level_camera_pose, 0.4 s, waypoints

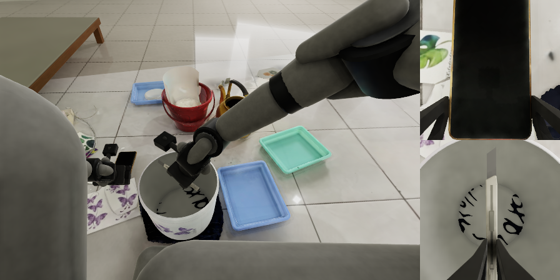R -73 501 337, -34 91 26, 59 -1 81, 9. L -338 679 448, -3 87 49, 100 0 5, 78. Base. Camera 753, 1 72 69, 100 -2 0
R482625334466591526559499581009 L416670362497587549600500505078 B500500500

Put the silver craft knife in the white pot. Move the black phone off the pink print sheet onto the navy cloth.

R483648334475595519560500580000 L425672370502587550600501493037
